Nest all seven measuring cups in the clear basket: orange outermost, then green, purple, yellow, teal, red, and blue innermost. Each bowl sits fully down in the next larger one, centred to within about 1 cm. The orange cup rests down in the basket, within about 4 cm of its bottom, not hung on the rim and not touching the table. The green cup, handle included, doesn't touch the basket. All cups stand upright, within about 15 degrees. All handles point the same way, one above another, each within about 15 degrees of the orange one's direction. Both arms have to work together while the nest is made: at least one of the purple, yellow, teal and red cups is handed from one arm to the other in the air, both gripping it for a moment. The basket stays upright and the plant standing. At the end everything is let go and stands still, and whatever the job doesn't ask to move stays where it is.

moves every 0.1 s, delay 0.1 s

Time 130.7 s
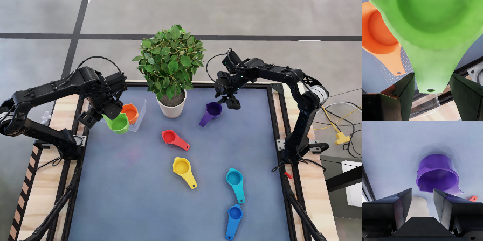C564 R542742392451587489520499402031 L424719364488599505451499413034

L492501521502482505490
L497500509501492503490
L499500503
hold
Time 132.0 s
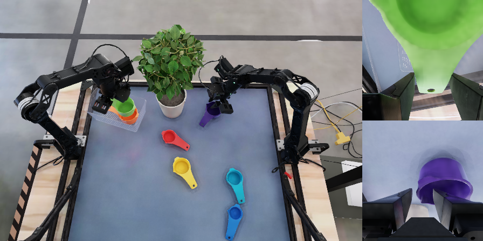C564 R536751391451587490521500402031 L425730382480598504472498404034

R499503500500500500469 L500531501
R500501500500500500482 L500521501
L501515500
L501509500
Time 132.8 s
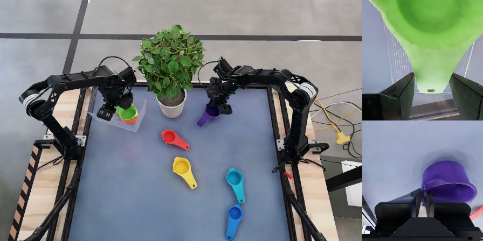C564 R535752391451587490521500402004 L425744382481598504472499404039

hold
hold
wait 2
R500490499 L500489500500500500507
R499479498501501501497 L500477500500500500507
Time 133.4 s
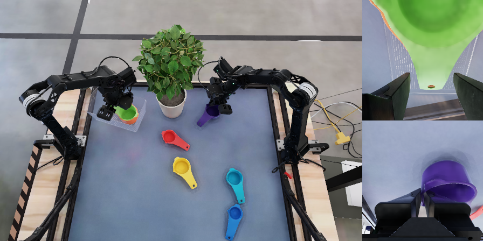C564 R535752391451587490521500402004 L425743383481598505472499404044

R491474486504509503497 L501466498500499497500
R484476473507516504497 L502462495500497493500
R473482456510523508497 L512469481499492480500
R466486446512527511497 L521478468498487468500
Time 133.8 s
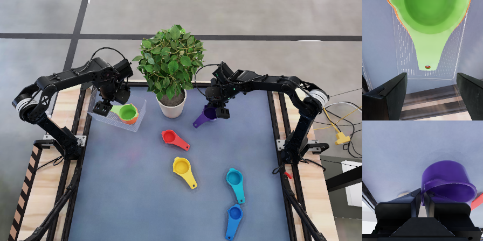C564 R531744383448586503506507400004 L425730381488599504474501403049

R457488445508528510497 L535484456499490470500
R451486451503529507497 L545483452501496477500
R445485459497528504497 L550483450500498480500
R442487464492526502497 L551485450498499479500
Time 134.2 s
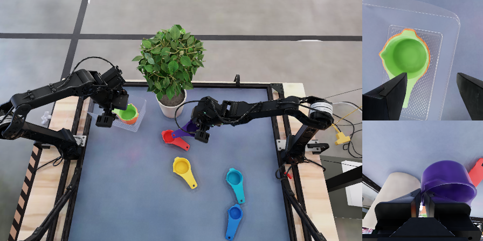C564 R510739361450579535463517408004 L442722361528596504487508401049

R445487474490525502497 L547488454497499482500
R450488478490522501497 L543491460496498485500
R464491485493516501497 L530500476497497492500
R476493490495511502497 L519508489499498496500
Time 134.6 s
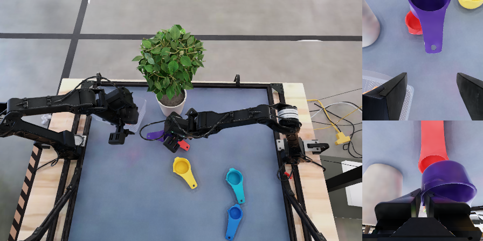C564 R493736352460583538439507421004 L458719346546589501491506401049

R489497496498505502497 L508508498
R495497499 L502504499
R499498500
R499498500
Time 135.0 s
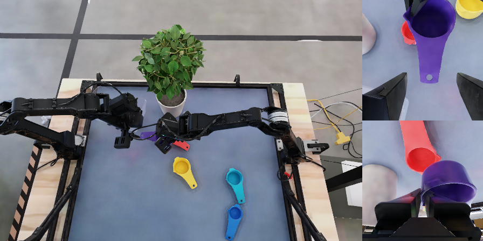C564 R489736351462584539433504426004 L461721345548588501491506401049

R499498501
R499498500
R499498500
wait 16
L507509500500502500500
L513520499500503500500
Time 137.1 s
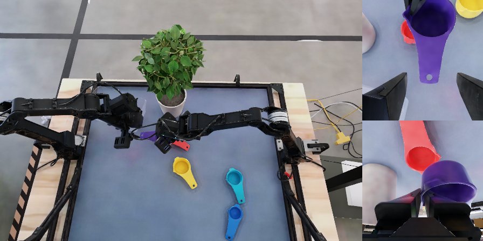C564 R488736351462584539433504425004 L461722345548588501492506401049

L515524499
L513524500
L510517500
L507511500
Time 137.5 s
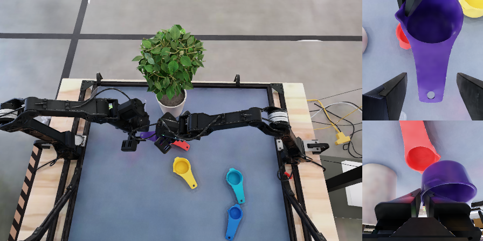C564 R488736351462584539433504425004 L466730345548588500489506401049

L503505500501500499460
L501503500500500500460
L500501500500501500462
L501500500500501500466
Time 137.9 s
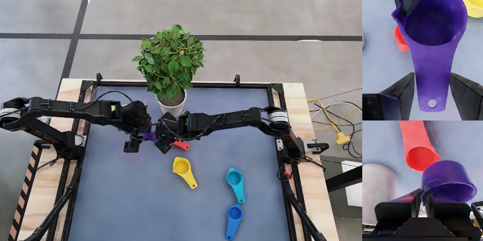C564 R488736351462584539434504425004 L467733345548588500489506401034

L500501500500500500466
L500500500500500500466
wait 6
R504493496500500499527
R508486494500500499527
R514478486497500499521
